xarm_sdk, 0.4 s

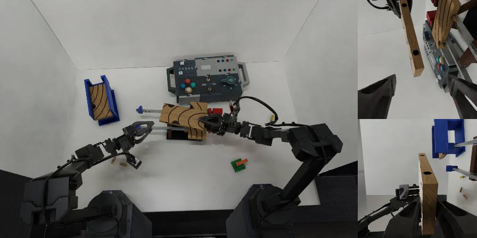R 308 -63 218, 27 96 0, 1 0 -100, 16. L 290 134 225, 51 -84 -18, 6 24 -97, 67. Camera -20 32 1017, 39 -1 -92, -4 -100 -1
right.set_servo_cartesian([307.8, -62.9, 218.2, -90.1, -0.8, -15.5])
right.set_gripper_position(200)
left.set_servo_cartesian([290.2, 134.4, 225.0, -100.3, 9.7, -150.7])
left.set_gripper_position(845)

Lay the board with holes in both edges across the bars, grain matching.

right.set_servo_cartesian([303.0, -49.3, 210.6, -90.3, -0.2, -34.8])
right.set_gripper_position(0)
left.set_servo_cartesian([306.9, 129.0, 229.8, -112.1, 16.8, -141.2])
left.set_gripper_position(850)
